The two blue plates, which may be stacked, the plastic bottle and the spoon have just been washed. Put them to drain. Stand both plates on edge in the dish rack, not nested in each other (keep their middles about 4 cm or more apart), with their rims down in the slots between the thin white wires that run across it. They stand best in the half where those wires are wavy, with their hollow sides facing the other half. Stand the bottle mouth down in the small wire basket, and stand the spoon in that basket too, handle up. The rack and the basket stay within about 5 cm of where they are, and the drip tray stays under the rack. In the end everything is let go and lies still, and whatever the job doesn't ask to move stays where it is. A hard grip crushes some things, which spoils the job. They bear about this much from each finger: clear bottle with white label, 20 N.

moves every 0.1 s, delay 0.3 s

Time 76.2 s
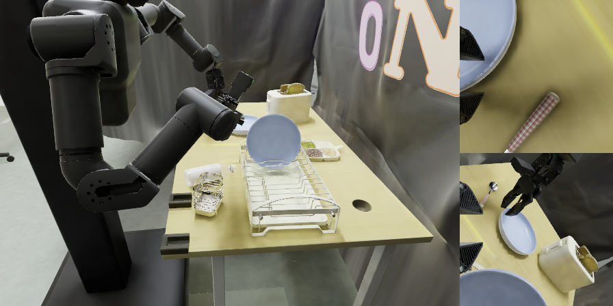C530 R499591471515537592585542469032e431586362 L487647578517598492412519542028e419522582

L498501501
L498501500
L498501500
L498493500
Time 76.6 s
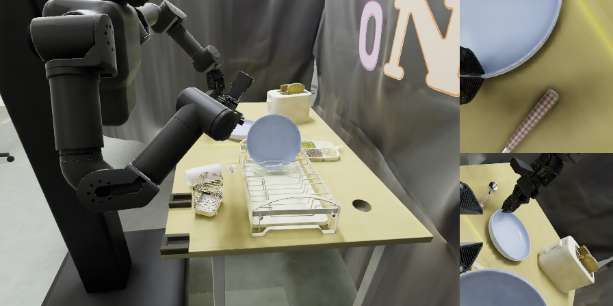C530 R499591471515537592585542469032e431586362 L487647577517598491411519542003e420522582

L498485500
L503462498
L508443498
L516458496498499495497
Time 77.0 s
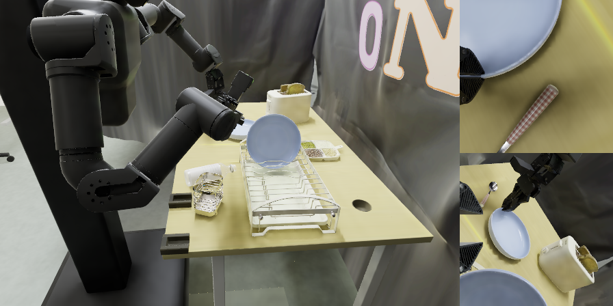C530 R499591471515537592585542469032e431586362 L485646578515599492411517542003e414524582

L518480498499500494497
L506495499
L503497499
L503497499
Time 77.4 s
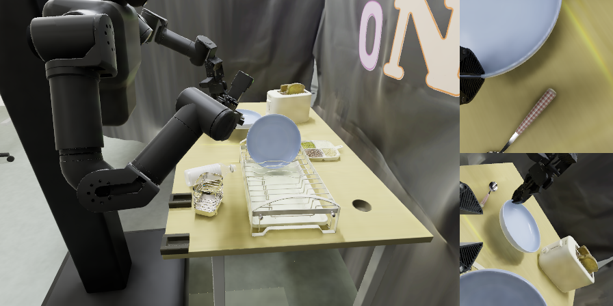C530 R499591471515537592585542469032e431586362 L486632578516598492411518542003e402531582

L504497499
L503498499
L502499499
hold
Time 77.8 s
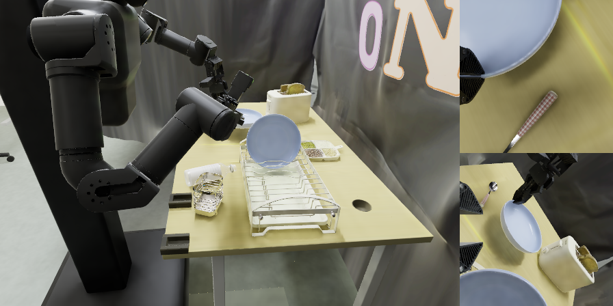C530 R499591471515537592585542469032e431586362 L486632578516598492411518543003e401531582

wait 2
L501493494504506504497
L502486488508512507497
L504482483509515509497
L503483483508515510497
